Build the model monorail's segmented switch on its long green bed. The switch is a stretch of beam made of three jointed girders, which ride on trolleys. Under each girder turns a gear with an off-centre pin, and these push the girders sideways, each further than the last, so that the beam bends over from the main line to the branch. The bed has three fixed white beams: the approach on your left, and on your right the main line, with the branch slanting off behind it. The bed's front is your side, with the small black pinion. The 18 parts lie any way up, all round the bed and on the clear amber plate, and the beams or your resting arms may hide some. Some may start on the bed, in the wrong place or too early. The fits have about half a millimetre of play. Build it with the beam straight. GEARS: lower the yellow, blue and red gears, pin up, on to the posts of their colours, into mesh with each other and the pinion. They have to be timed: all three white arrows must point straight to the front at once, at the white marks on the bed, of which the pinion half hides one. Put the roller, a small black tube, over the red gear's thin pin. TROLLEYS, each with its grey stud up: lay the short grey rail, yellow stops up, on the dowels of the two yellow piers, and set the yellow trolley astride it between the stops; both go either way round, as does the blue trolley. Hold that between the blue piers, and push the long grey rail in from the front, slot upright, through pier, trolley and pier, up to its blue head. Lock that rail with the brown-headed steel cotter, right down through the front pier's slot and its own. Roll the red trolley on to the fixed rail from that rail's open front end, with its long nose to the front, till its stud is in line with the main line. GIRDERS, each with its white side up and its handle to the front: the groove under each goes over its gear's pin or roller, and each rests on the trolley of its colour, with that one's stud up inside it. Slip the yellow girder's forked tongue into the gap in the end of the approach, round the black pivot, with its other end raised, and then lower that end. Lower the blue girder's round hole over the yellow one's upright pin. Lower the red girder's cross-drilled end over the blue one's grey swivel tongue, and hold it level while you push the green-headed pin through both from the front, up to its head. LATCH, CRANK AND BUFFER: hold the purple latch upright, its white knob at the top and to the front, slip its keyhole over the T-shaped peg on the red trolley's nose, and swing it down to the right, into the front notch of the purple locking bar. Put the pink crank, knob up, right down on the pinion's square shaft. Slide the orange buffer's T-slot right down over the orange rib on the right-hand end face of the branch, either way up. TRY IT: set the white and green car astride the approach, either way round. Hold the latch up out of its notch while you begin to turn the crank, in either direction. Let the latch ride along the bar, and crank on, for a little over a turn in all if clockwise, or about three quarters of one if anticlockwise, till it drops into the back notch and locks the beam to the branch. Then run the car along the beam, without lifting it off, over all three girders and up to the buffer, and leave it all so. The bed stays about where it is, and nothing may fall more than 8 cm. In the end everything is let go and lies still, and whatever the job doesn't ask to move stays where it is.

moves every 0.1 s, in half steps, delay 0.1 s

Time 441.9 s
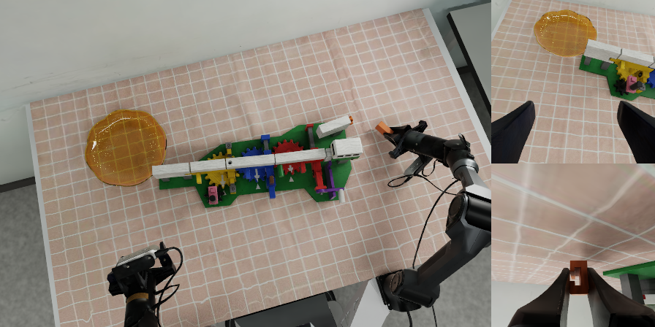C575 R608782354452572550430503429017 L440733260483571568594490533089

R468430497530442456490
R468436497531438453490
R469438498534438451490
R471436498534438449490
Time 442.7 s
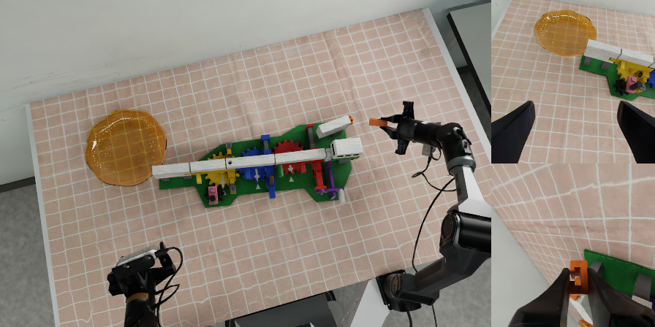C575 R596763354459579546500550414017 L440733260483571568594490533089

R479438501537440446490
R479448502537442446490
R478456504537442446490
R478464511539442446490
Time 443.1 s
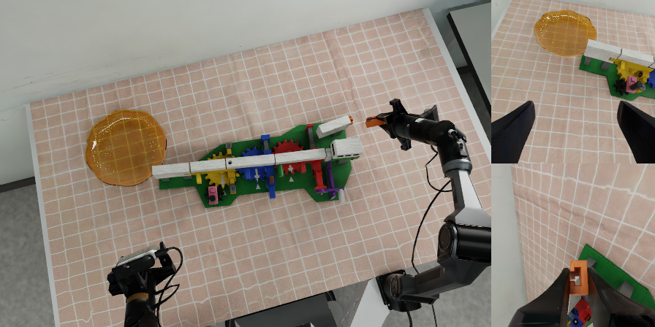C575 R591756352464581547542559431017 L440733260483571568594490533089

R479470517542444445490
R476472518542444445490
R476474518542444445490
R475476516540444444490
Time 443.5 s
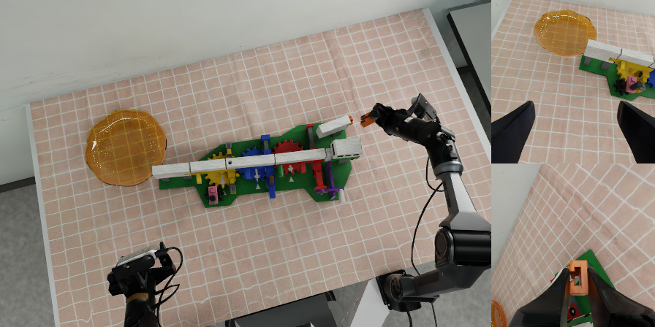C575 R585754354470579553579552467017 L440733260483571568594490533089

R474476514540444444490
R472474513540448444490
R472472513539448446490
R474474512538454452490
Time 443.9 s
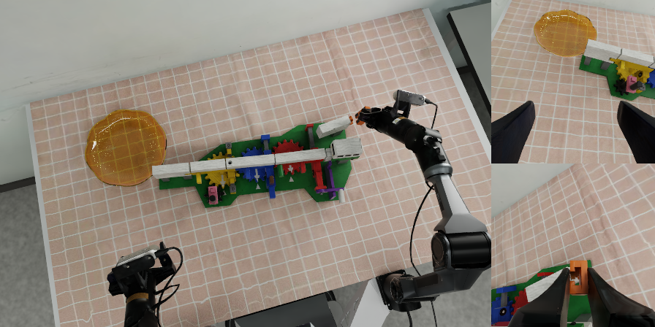C575 R579753354474576559595530504017 L440733260483571568594490533089

R477478510535458456490
R481484509531466463490
R485490510527470468490
R492502508520482479490
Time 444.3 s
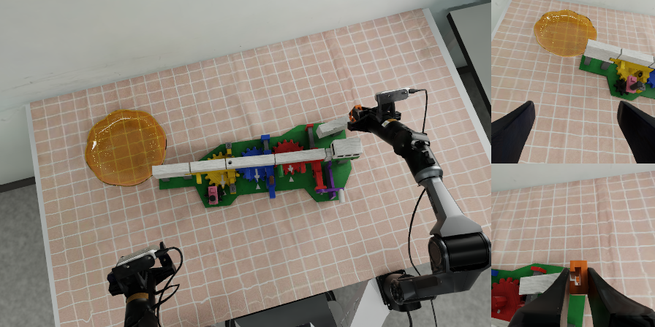C575 R575753355475573563596510527017 L440733260483571568594490533089

R498514506514490485490
R503510505510498494490
R504502507507500498490
R504498507
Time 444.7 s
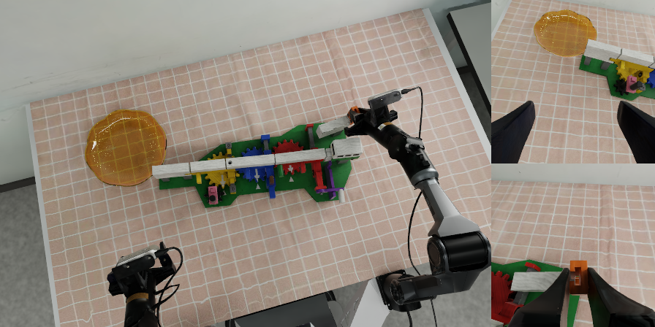C575 R574756355475571566594501534017 L440733260483571568594490533089

R504496507
R505496505
R505496505
R505498505
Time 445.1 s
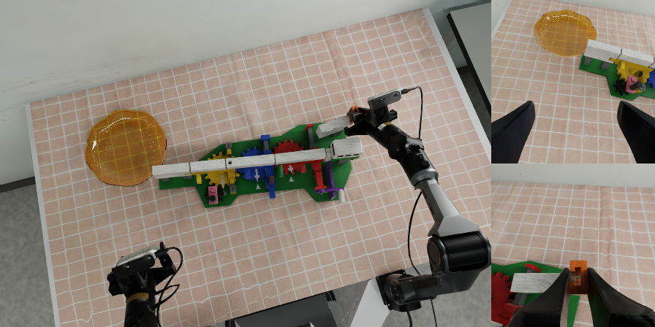C575 R574756355475570567594501534017 L440733260483571568594490533089

R503498503
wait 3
R504500501
R508500500498502499490
R508504500
R506508502
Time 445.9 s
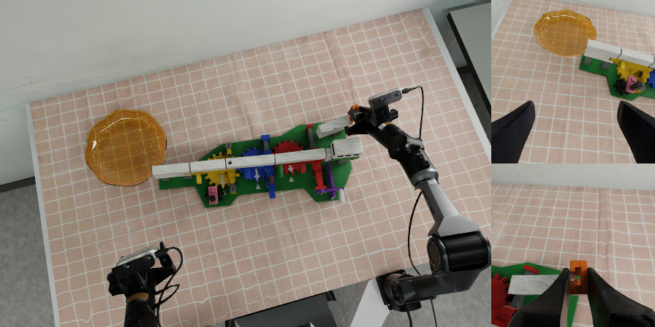C575 R575755356476570567594500533017 L440733260483571568594490533089

R504508501
R502508501
R502504501
hold
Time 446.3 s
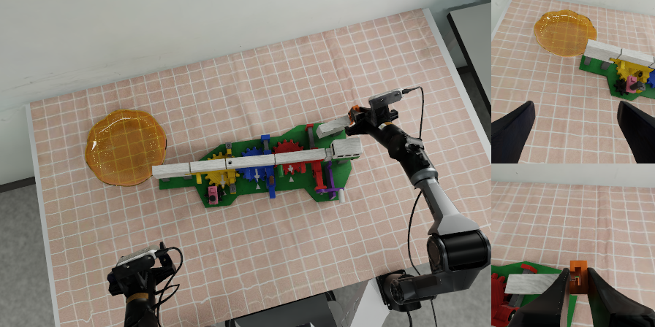C575 R575757356476570567594500533017 L440733260483571568594490533089

hold
hold
R500504500
R500508500
R500510500
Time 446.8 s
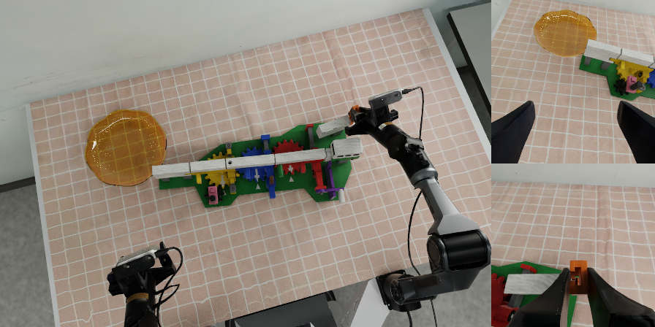C575 R575757356476570567594500533017 L440733260483571568594490533089

R500510500
R500510500
R500510500
R500512500
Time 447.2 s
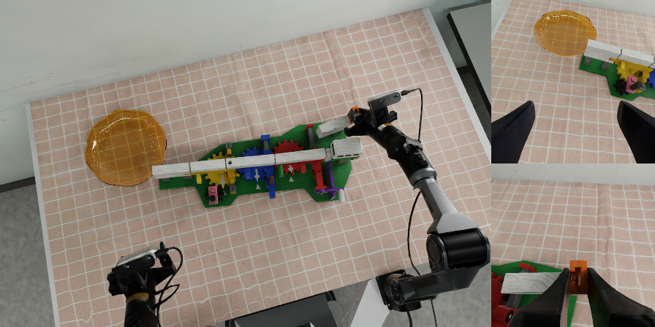C575 R575759356476570567594500533017 L440733260483571568594490533089

R500516500
R500516500
R498518499
R496516499
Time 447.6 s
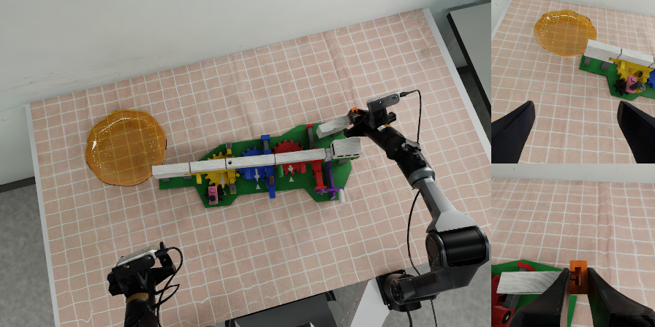C575 R575761356476570567594500533017 L440733260483571568594490533089

R494516498
R494516498
R496514499498498499490
R496508499
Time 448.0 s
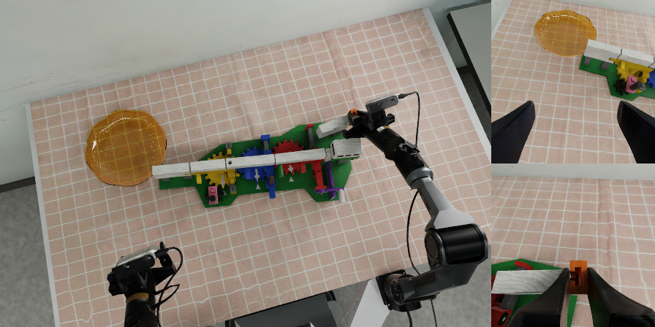C575 R575764356477570567595501533017 L440733260483571568594490533089

R496504499
R496500499
R496500499
R496500499
R497500497
R497500497
R496500499
R496500499
hold
hold
R496500499
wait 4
R498500499500498500518
R498500499500498500518
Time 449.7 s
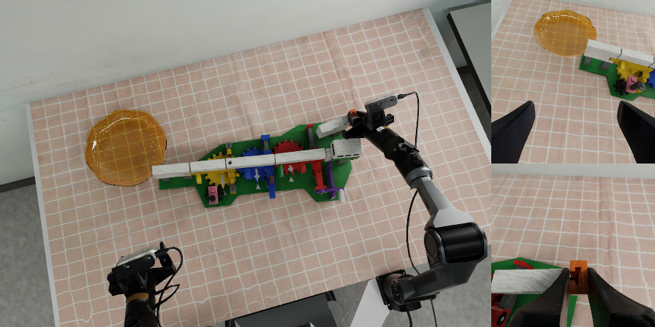C575 R575764356476571567594501533019 L440733260483571568594490533089

R500500500500498500513
hold
hold
hold
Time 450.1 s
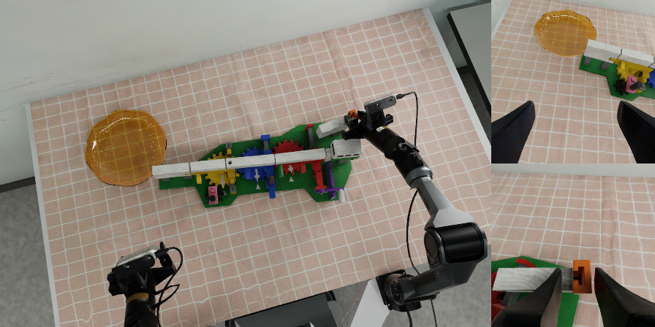C575 R574764355475571566594501534033 L440733260483571568594490533089

hold
hold
hold
R510480484
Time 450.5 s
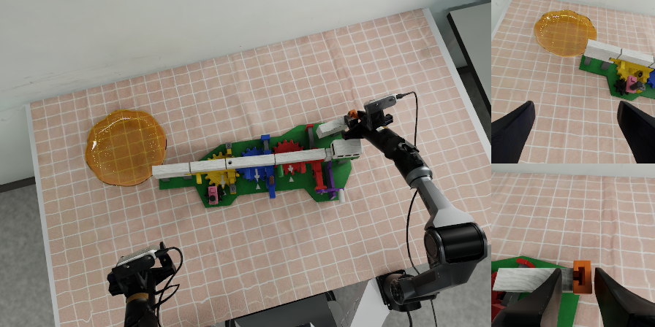C575 R574764355475571566594501535033 L440733260483571568594490533089

R519462468500504500500
R500438446493500502500
R475424431486496507500
R455426413474498503540
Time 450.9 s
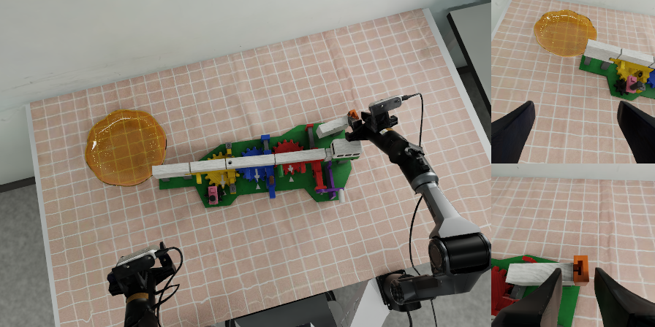C575 R575756350475572564594503533033 L440733260483571568594490533089

R445430406469500500540
R457438399466512495540
R476446396470522490533
R500470417479530486520
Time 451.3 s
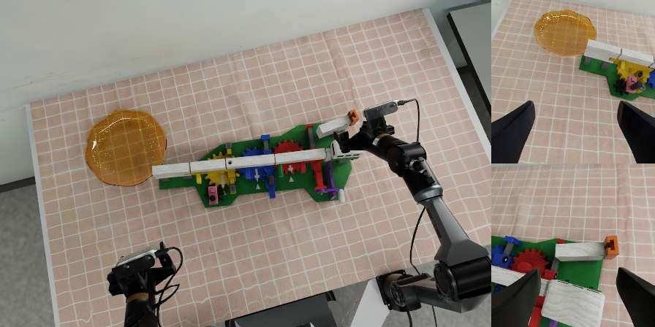C575 R567746337475581553595508532086 L440733260483571568594490533089

R515492438487534486507
R520522466495530488500
R517544482499526489500
R513552489502518492500
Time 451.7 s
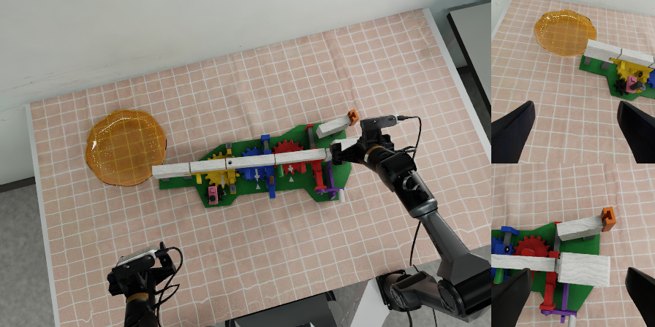C575 R567747327491587549599502514099 L440733260483571568594490533089

R506544493505512495500
R502526499505506497500
R500512500
R502506501
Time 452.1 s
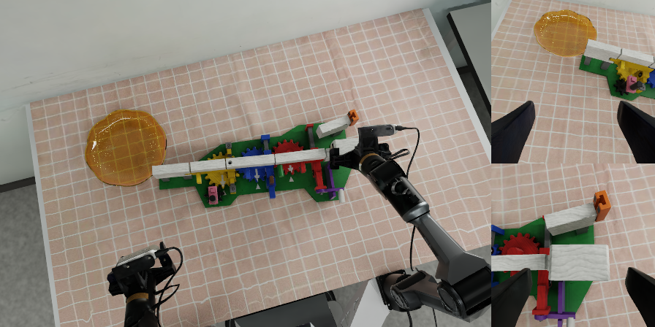C575 R568751326495586551600501508099 L440733260483571568594490533089

R502506501
R500506500
R500506500
R502504499
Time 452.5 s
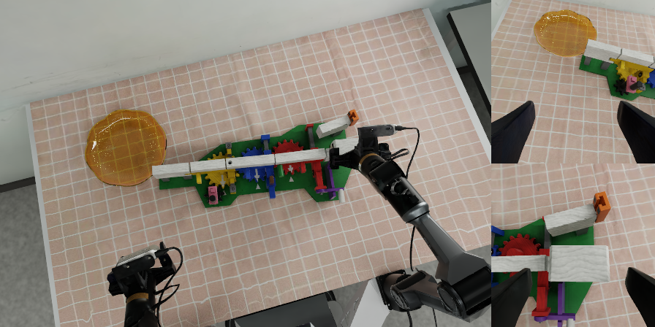C575 R568752327496586551600500508099 L440733260483571568594490533089

hold
hold
hold
hold
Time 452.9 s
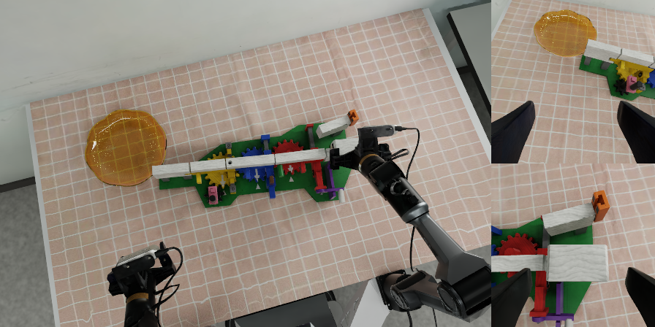C575 R568752326496586551600500508099 L440733260483571568594490533089

R500514508500502500500
R498528516500504500500
R499536520
R500538523
R499530518
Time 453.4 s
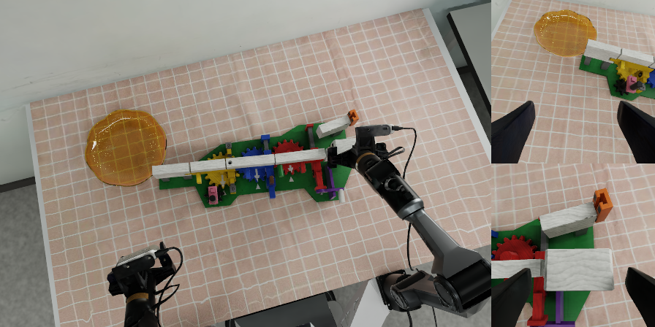C575 R567757329497586551600500507099 L440733260483571568594490533089

R502522517
R505514512
R506510510
R507506506
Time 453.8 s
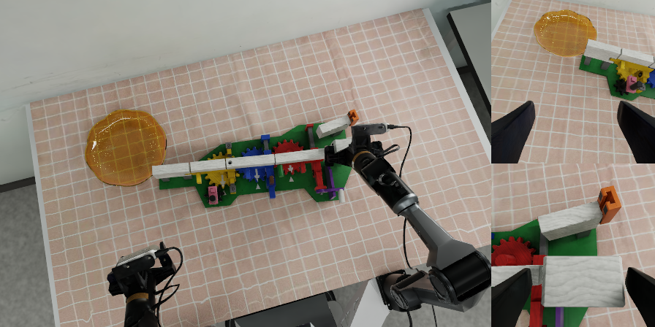C575 R567760331496586551600500508099 L440733260483571568594490533089

R507504504
R508502502
R508502502
R506502502
R506502502
R506502502500502500460
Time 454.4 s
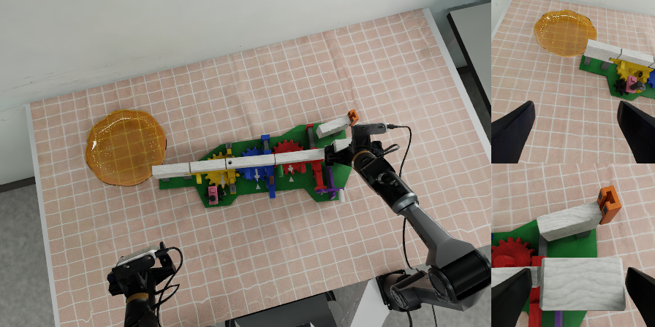C575 R567761331497586551600500507099 L440733260483571568594490533089

R504500501500502500460
R502500501500502500460
R500500500500500500460
R500500500500500500460
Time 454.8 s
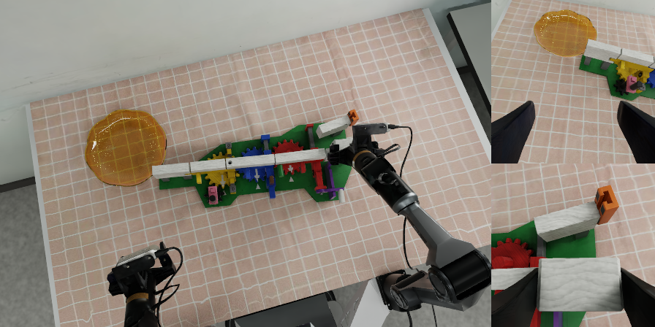C575 R567761331497586552600500506076 L440733260483571568594490533089

R500500500500500500460
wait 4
R500496500
R500494500
R500488500
R500484500
R500478500
R500474500
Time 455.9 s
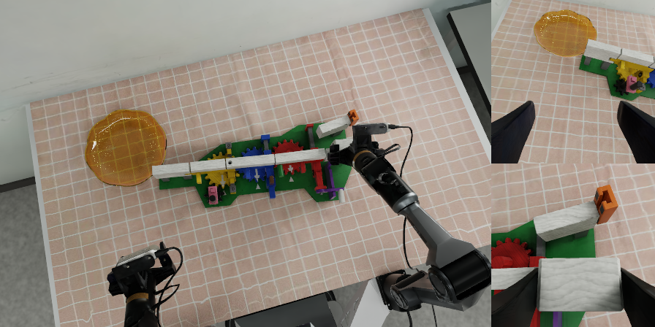C575 R568761331497586551600499506076 L440733260483571568594490533089

R500470500
R498468499
R498466499
R498464499
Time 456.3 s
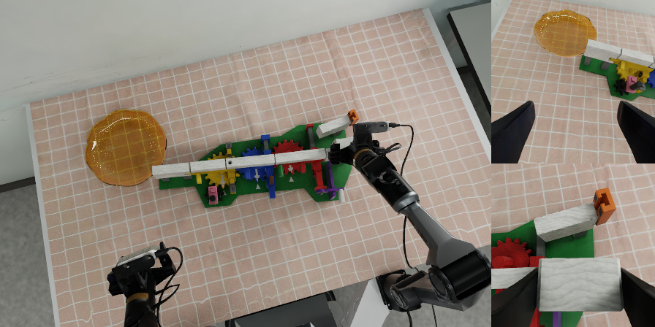C575 R568759331498586550600499506076 L440733260483571568594490533089

R498468499
R498472499
R498476499
R498476499
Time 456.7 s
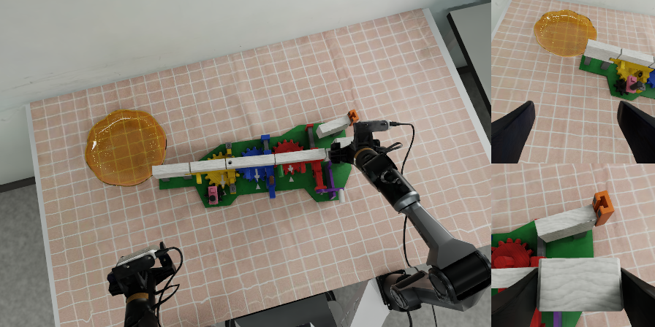C575 R568757331498586550600499506076 L440733260483571568594490533089

R498482499
R498488499
R500496500
hold
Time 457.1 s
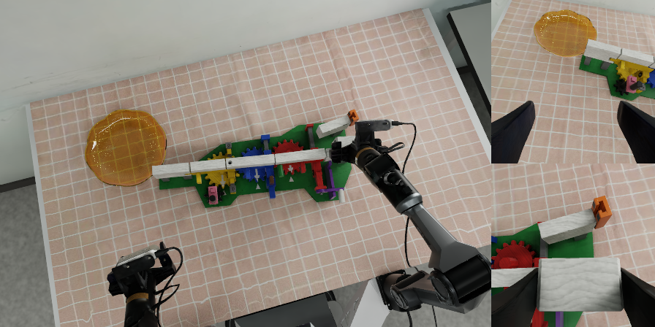C575 R568755331497586551600500506076 L440733260483571568594490533089

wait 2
R489484493498494499490
R481466487496488499490
R453462467493470496490
R429466450487454494490
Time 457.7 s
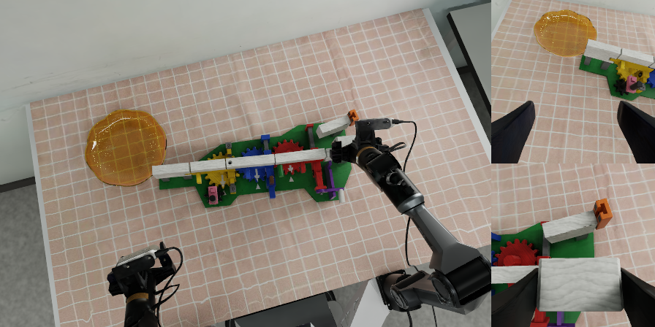C575 R566751330495587550599499511076 L440733260483571568594490533089

R405480431485438494490
R395490420483428493490
R392506415486424496490
R392518415488422499490
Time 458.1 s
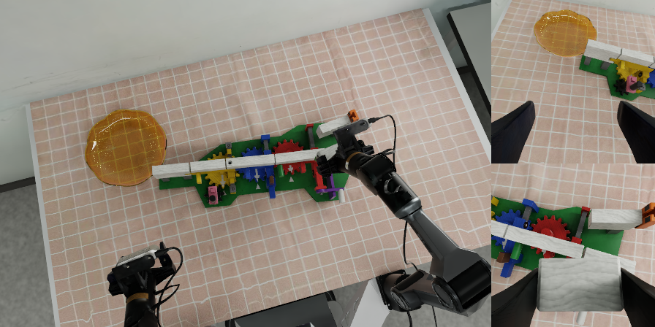C575 R553748320483590539591499542076 L440733260483571568594490533089

R393536413491422502490
R394550411491422502490
R395568405493424502490
R396576401495424505490
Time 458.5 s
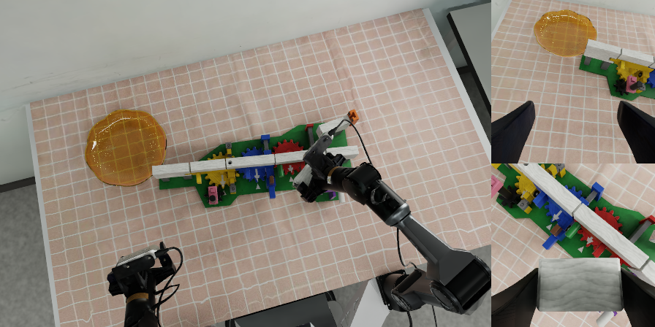C575 R537751305467591524564502577076 L440733260483571568594490533089

R402576397498424508490
R405574391501424511490
R415574392503428511490
R425572393505432512490
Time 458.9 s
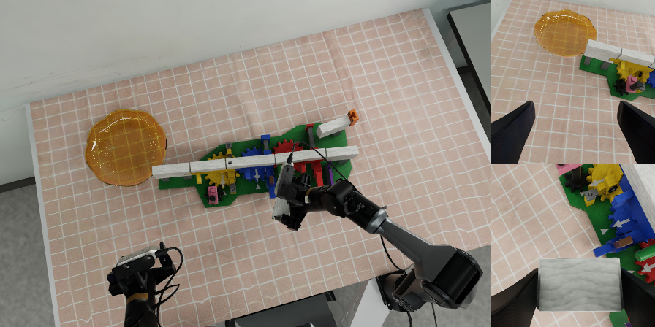C575 R522762288456590506524505597076 L440733260483571568594490533089

R442570401506442510490
R454570411508448508490
R467566429507460506490
R476564442505468505490
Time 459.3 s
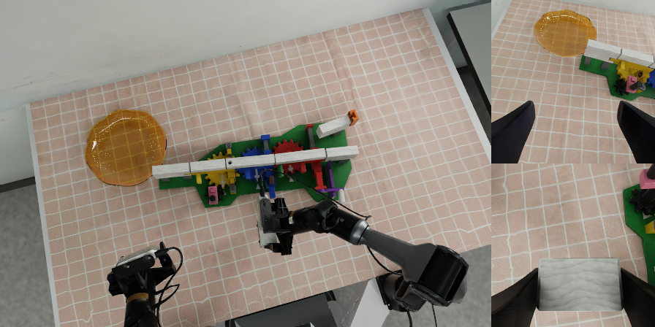C575 R513771273451587493489502599076 L440733260483571568594490533089

R487560463503482503490
R495558480500492500490
R500542492
R502528494
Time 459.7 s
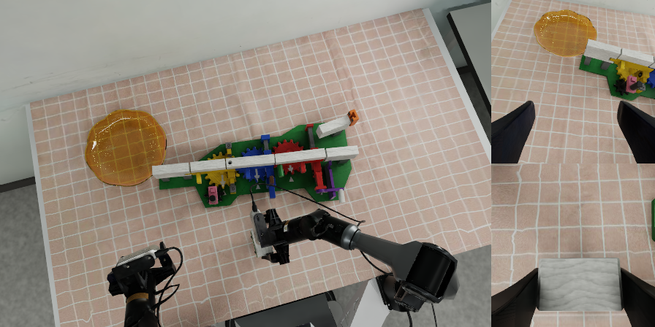C575 R511778267449585489478499597076 L440733260483571568594490533089

R504520493
R504518493
R504518493
R506520493
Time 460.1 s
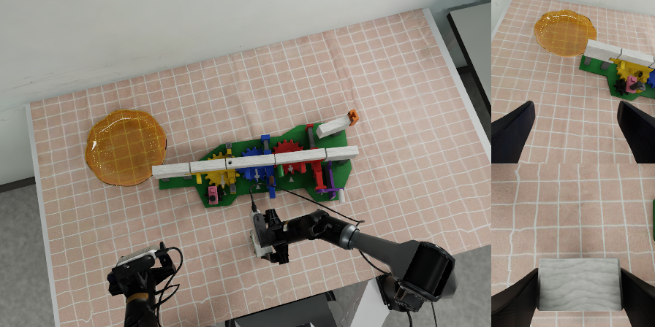C575 R510779268448585489478499597076 L440733260483571568594490533089

R504516493
R503510495
R501504498
hold
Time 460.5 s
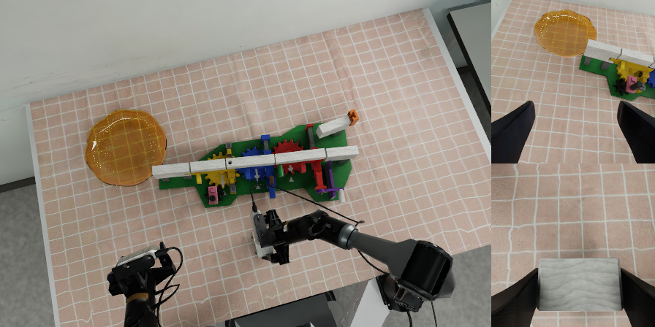C575 R511781267450586489478500598076 L440733260483571568594490533089

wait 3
R500504500
R500508500
R500512500
R500514500
R500512500
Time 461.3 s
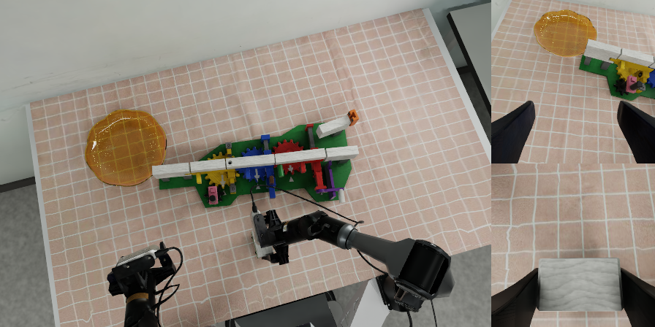C575 R511783267450586489479501598076 L440733260483571568594490533089

R500512500
R500508500
R500504500
hold
